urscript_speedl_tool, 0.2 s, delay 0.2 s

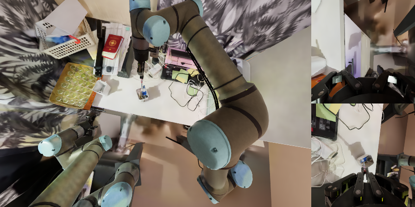R -50 530 278, -4 91 -42, -8 -42 -90, 9. L -385 723 11, 8 93 36, -19 37 -91, 87. Camera 720, 7 98 20, 100 -7 0

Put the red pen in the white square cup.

speedl(in_tool([0.000, 0.022, -0.053, 0.11, -0.01, -0.01]), a=5) # right
rq_move(255) # right
speedl(in_tool([0.000, 0.000, 0.000, 0.00, 0.00, 0.00]), a=5) # left
rq_move(1) # left
